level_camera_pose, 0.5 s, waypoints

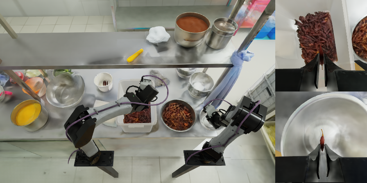R 475 1040 414, -20 84 51, 76 -20 62, 9. L 13 832 457, 9 73 68, 98 5 -18, 9. Camera 1087, -1 84 54, 100 2 0
R619760353480584551576480562009 L503708364509573568598505482009

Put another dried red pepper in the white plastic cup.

R617752350479583551576481562015 L484706367512568572598501483006
